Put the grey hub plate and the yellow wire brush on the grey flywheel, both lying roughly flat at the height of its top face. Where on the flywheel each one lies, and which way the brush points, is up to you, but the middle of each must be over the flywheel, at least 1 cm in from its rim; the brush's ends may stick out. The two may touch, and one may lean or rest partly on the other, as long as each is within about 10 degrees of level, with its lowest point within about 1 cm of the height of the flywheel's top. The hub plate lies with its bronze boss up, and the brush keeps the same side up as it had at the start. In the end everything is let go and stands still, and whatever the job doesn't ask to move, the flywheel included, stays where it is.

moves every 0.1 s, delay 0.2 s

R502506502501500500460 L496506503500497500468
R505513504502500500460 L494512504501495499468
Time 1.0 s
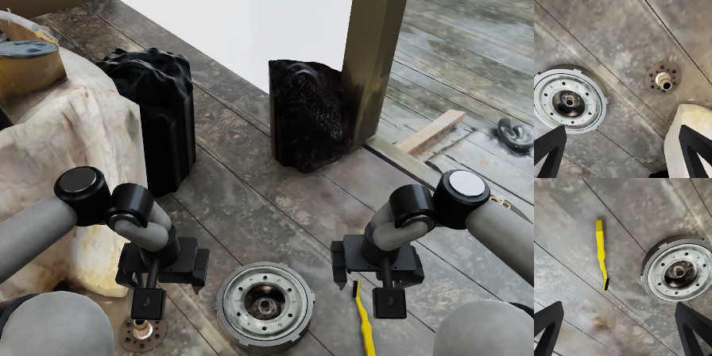C544 R544669360501600503400501501089e601613296 L462670358501600500400501504089e401613299

R511529510503500500473 L485526511502488500482
R515540514504500500494e498513498 L480537514501483500500e498504494
R518554515506501500500e495524495 L473550518501479500500e500510495
R520560517507500500500 L468554523503476500500
R519565516506501501500 L469557524504474500500
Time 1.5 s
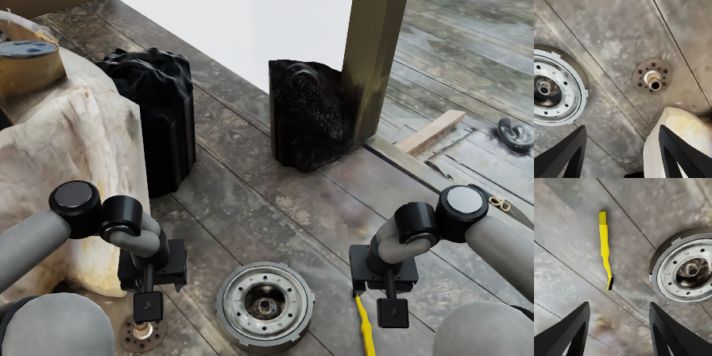C544 R551684365501599511400501501048e599621294 L452684366498600505402499482057e402618297

R515568512506500502500 L476561519503475500500
R509560509506500502500 L483558515502478500500
R507555506505500502500 L488552513502481500500
R503543505504500502500 L495542510503485499500
R503534505503501501500 L499535507502487499500
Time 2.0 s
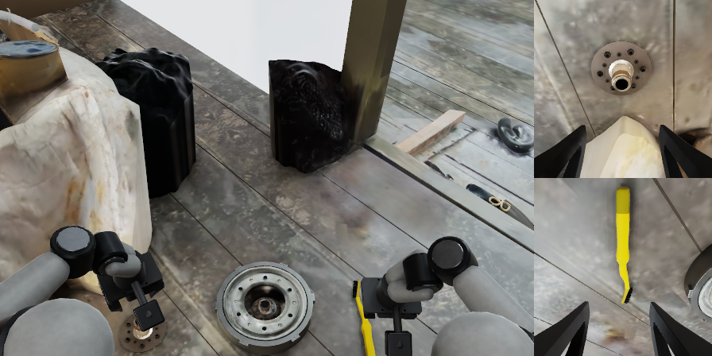C544 R560715372501597523400500502048e592640290 L436711377490599509419497442057e406631296

R500522504503500500500 L502525503501491499500
R498514502 L504517502501495499500
R498507501 L505508502
R499502501 L504503501
R499499502 L503501500
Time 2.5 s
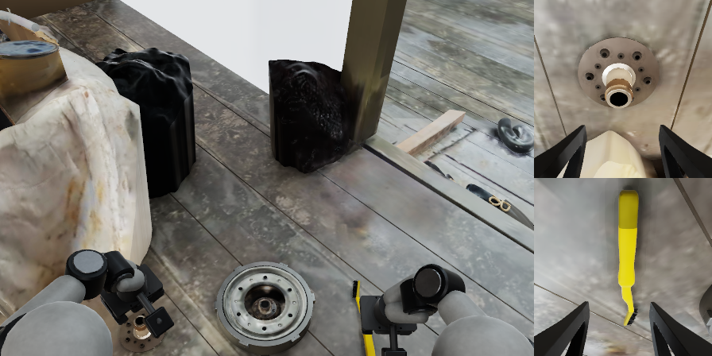C544 R561726373501597526400500502048e588646289 L435722379488599509427498431057e411639296

R499499502 L503501500
L503501500
L504501500
L503501500
L502501500
hold
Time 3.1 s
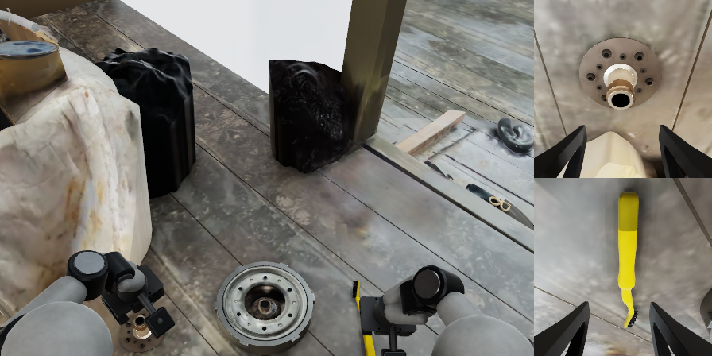C544 R561726373500597526400500502048e587647289 L435722379489599510428499431057e412640296

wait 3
R499506502 L501506500
R498512503 L502512500
R498523502 L500524500
R498530503 L500533499
R499527501 L501529498
R498519501 L502521499
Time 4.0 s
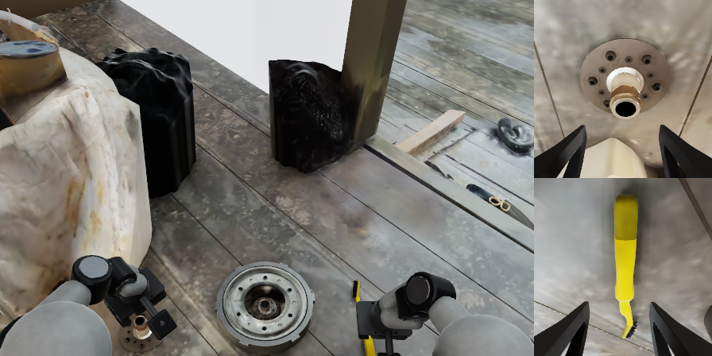C544 R560735374501597526400500502048e584648291 L435730380489599511429499430057e415642297

R500511503 L501513500
R501507502e501493507 L500508501
R501503501501501500460e504493505 L500503502500500500460
R502499501500501501460 L500500501500500500460
R508498501500501499467 L499499500500501500460
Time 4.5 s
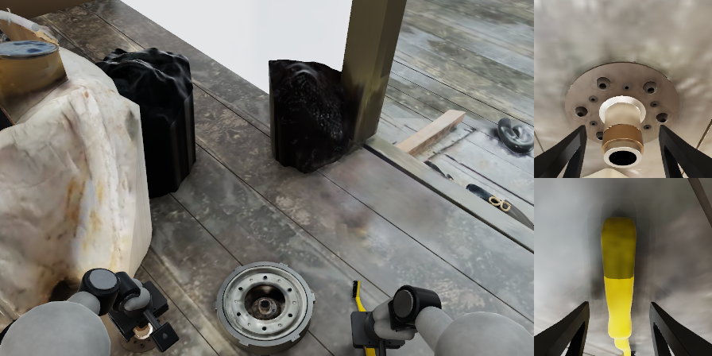C544 R557742375499596527400499502033e581649294 L436738380490599510429500430043e419645299

R505499500500501500485 L499500500500501500472
R505500499499501500485 L499500500500501500472
R505500498499501500485 L499500500500500500472
R503499499
R503499501
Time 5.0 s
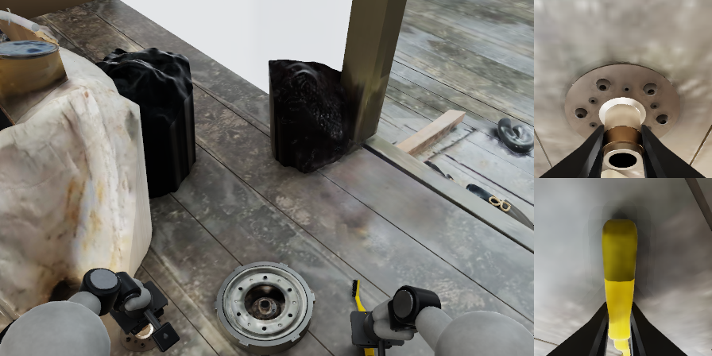C544 R559742375500596527400499502016e581648295 L436738380490599510428500430029e419645299

R502500500
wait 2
R500492500 L500494500
R500485500 L500488500
R499469502 L500472500
R496458501 L498459502
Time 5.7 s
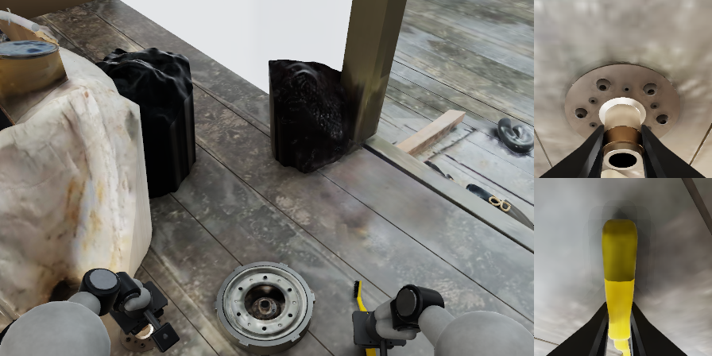C544 R559738375499596526400499503016e583647294 L436736379491599510428500431029e418644299

R473462505 L511455506
R452473509 L522455510
R431487512 L537469513
R420495513e464513523 L543483514
R428501513e462510523 L538495510
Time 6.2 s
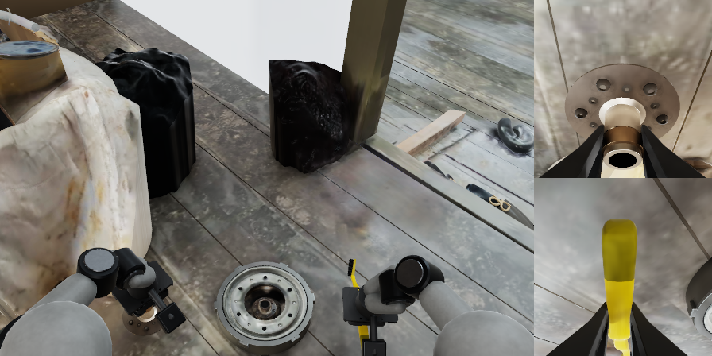C544 R545723379502596526400501503016e582646296 L444718382490599510428500430029e414641298

R439503514 L531496510
R454510512 L517495510
R465517508 L510494508
R481519504 L505495504
R491516501 L501496502e499494505
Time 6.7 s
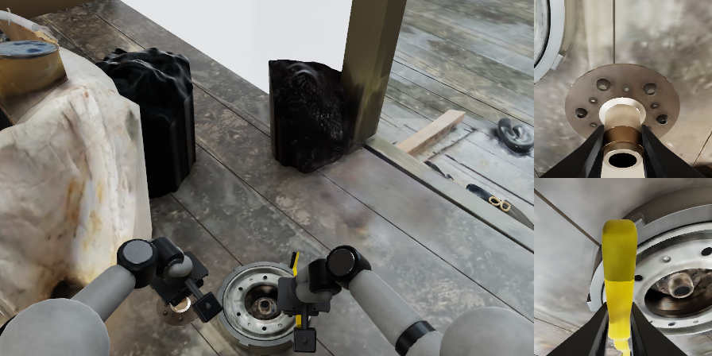C544 R519728384500597526400499503016e567651305 L458718385491599510428500431029e420644302

R495510502 L499497502e497492505
R496508501 L498495503
R494503501 L498495504
R495501501 L498496503
R496500500 L500497502
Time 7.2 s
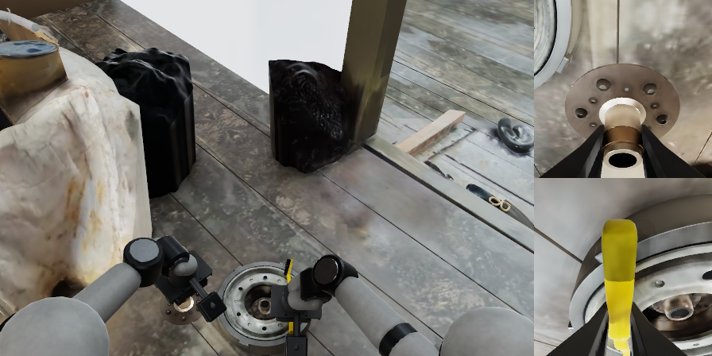C544 R518733384500597526400499503016e562652306 L459718385490599510428499431029e421643304

R496500500 L500497502
R496500500 L500498501
R496500500
R497500500
hold
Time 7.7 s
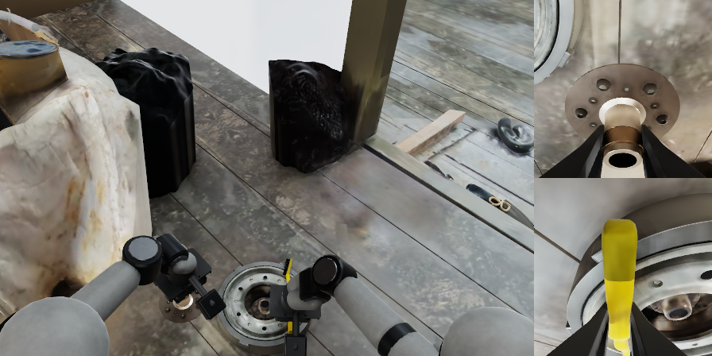C544 R517733384500597526400499503016e562652307 L459717385490599510428500431029e420643304

hold
hold
hold
R499499500500500500521
R500498500500500500521
R500493498500500500518
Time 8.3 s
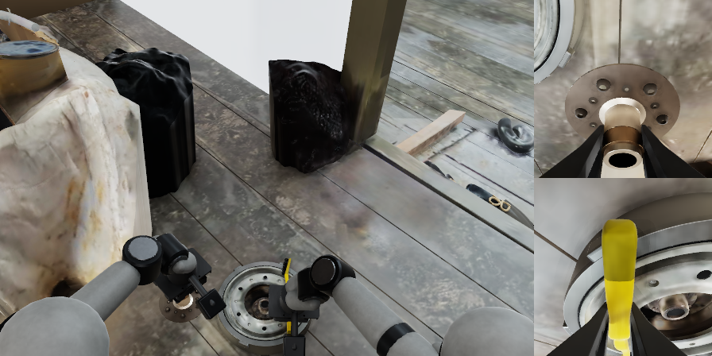C544 R517733385500596526400499503017e562652306 L459717385490599510428500431029e420642304

R500489496
R503475491500500500540
R509466485499500499540
R526460484499500499540 L508500503e503497506
R545459485499501499521 L516500505e508498510
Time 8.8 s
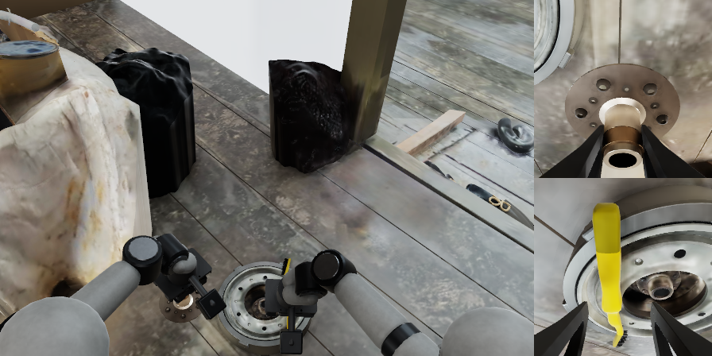C544 R514722382499596528400498502069e568650303 L459717385490599510428500431029e422643305

R563470487499501497509 L535499511
R568480488499500497500 L552499515
R562487489 L564501517
R555489490 L569504518
R540491491 L554514514
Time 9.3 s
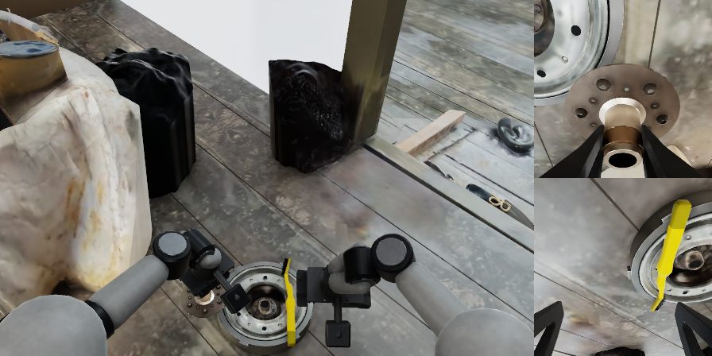C544 R540707377501596528400500503089e585643296 L477718390490599510428500430029e432644311

R534493492 L541521510
R522495493 L521523506e527497512
R516496495 L508520502e516497507
R507498497 L502512503
R504499498 L503508503
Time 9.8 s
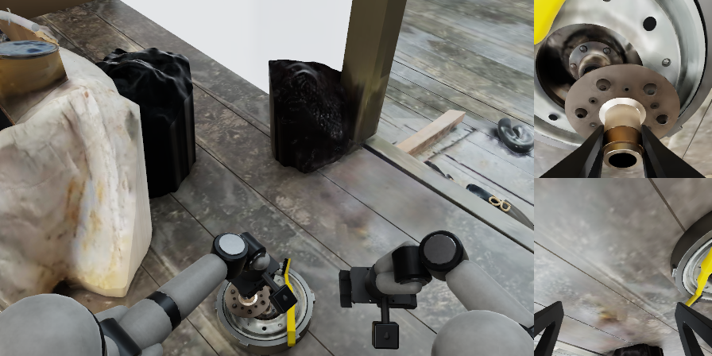C544 R554703375501596528400500503089e594637291 L493728393489599509428498430029e449646318

R502499498 L504504502
R502499498 L503502501
R502499498
R502499498
hold
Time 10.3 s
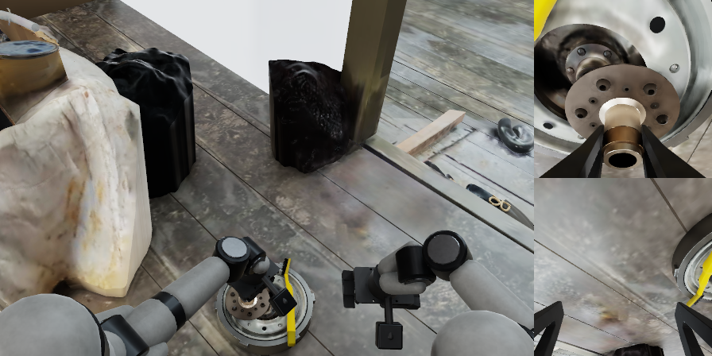C544 R555703374501596527400500503089e595636291 L493729394490599509429499430029e451645318

hold
hold
hold
hold
L500500499500501500522
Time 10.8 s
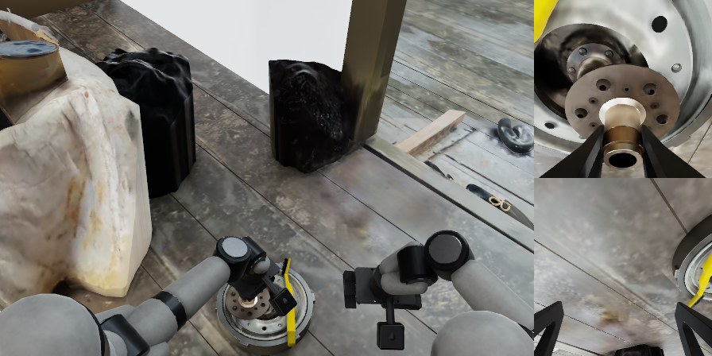C544 R555703374501596527400500503089e595636290 L493729394490599510428499430029e451645318

L500499499500501500522
L500494498500500500519
L501488498
L500475494499500501540
L498464491498499502540
L495458486499499501527
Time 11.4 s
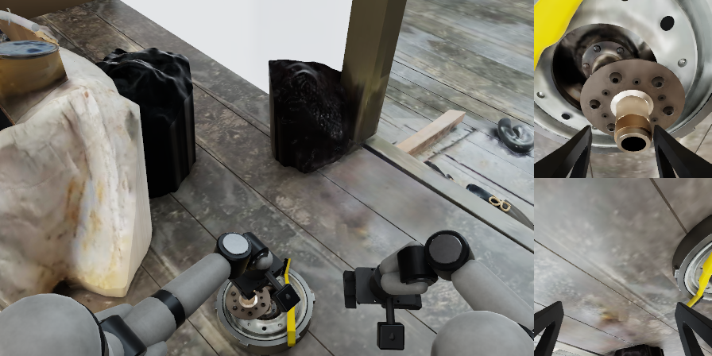C544 R555703374501596527400500503089e595636290 L495723394491599511427501431063e448645318

L491459481499499501508
L486472476e467486494
L485481476498499502500e470482497
L486487484498499502500
L488491490
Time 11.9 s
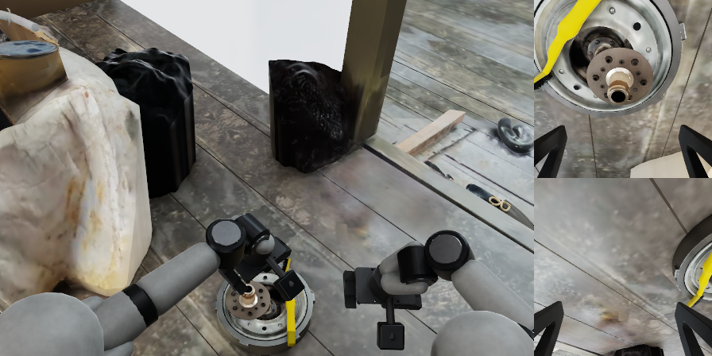C544 R555703374501596527400500503089e595636290 L495704386492599512427502431089e436642315

L493497493
L495501494e495493502
L496503495e497493502
L496502497
L496503498
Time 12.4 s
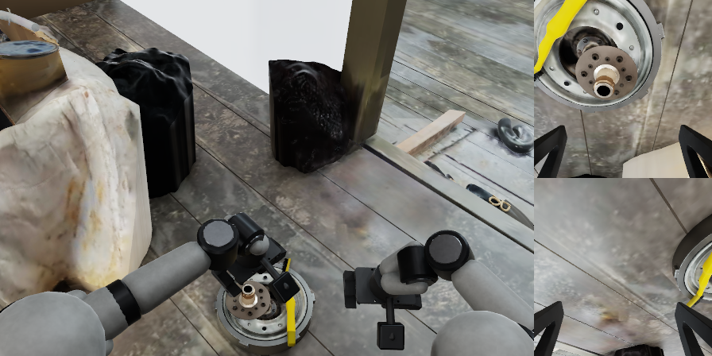C544 R555703374501596527400500503089e595636290 L493701384491599511427501431089e431638315

L496503498
L498503497
L498502498
L499501498
hold
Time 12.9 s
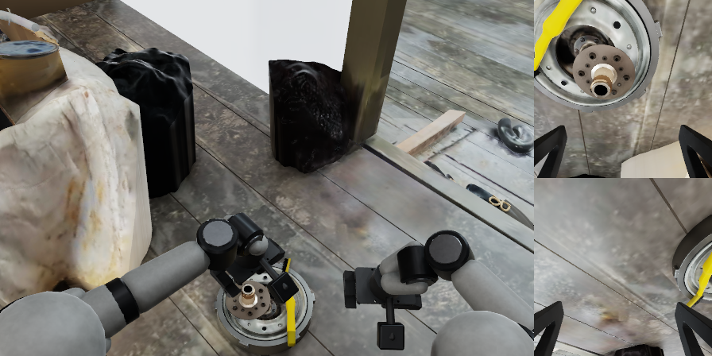C544 R555703374501596527400500503089e595636290 L492701384490599511428501431089e431637315

hold
hold
hold
hold
hold
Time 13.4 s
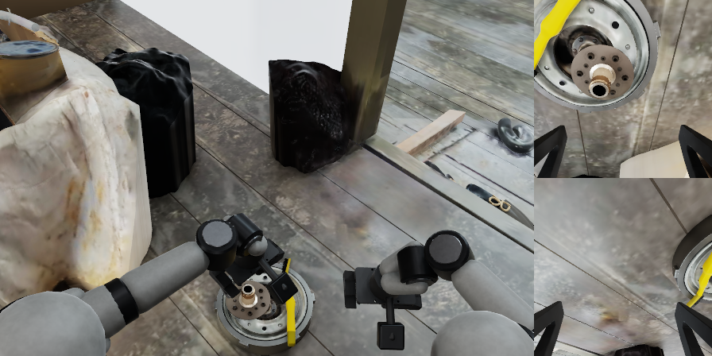C544 R555703374501596527400500503089e595636290 L491702384490599511428500430089e431637315

hold
hold
hold
hold
hold
